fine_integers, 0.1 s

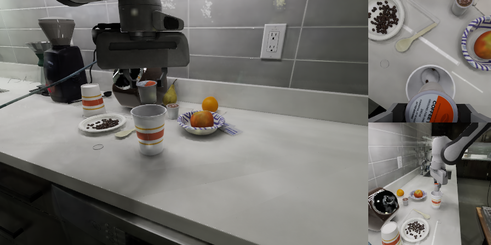R 455 -66 184, -1 -1 -100, 57 -82 0, 48. Camera 52 -349 296, 83 38 -41, 42 -91 0
45546,-6602,18388,29915,9362,-155,4799

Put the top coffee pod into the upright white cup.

45467,-6738,18472,29965,9459,-29,4575
